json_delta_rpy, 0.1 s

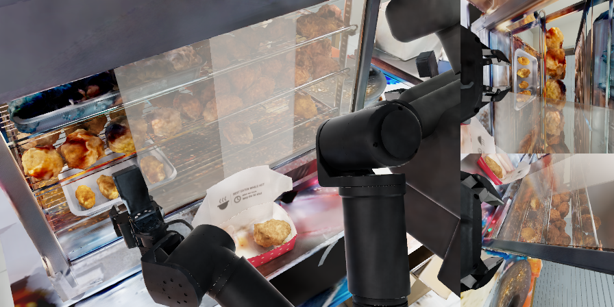R 279 -116 251, 86 38 -34, 41 -91 0, 106. L 321 529 242, 94 -4 -34, -4 -100 0, 48. Camera -325 627 851, 69 -37 -62, -52 -85 -7

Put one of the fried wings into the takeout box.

{"right": {"grip": 1.00}, "left": {"position": {"x": 13.9, "y": 2.4, "z": -2.3}, "rotation": {"roll": 0.0, "pitch": 0.4, "yaw": 0.2}, "grip": 0.50}}
